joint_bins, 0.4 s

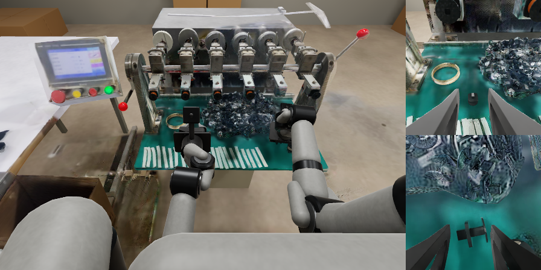R joints -7 -7 10 -93 -5 72 2, 608 -238 28, 49 -9 -87, -18 -98 0, 41. L joints 32 2 -23 -139 -16 33 9, 525 87 166, 98 0 -22, 0 -100 0, 30. Torso joints 600. Base. Camera 63 58 600, 70 0 -71, 0 -100 0

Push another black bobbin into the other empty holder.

128 125 130 133 117 123 121 103 128 128 128 128 128 128 128 84 128 128 128 128
